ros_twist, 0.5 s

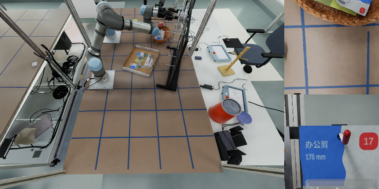R 742 -61 482, 96 -27 0, -27 -96 -1, 82. L 469 371 354, 0 0 -100, 0 -100 0, 87. Camera 433 -1113 997, -1 48 -87, 100 -1 -1

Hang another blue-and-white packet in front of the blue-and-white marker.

right_twist: {linear: {x: 0.011, y: -0.003, z: 0.000}, angular: {x: 0.00, y: 0.00, z: 0.00}}
right_gripper: {position: 0.042}
left_twist: {linear: {x: 0.000, y: 0.000, z: 0.000}, angular: {x: 0.00, y: 0.00, z: 0.00}}
left_gripper: {position: 0.087}
